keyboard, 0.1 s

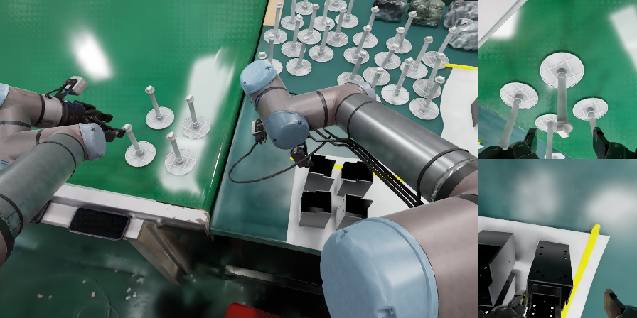R 161 758 491, 47 88 -3, 4 2 100, 87. L -367 709 556, 47 79 39, -64 0 77, 65. Camera 880, -3 85 53, 100 4 0

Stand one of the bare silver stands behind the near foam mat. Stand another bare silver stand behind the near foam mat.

R> a15 w12 q5 j1
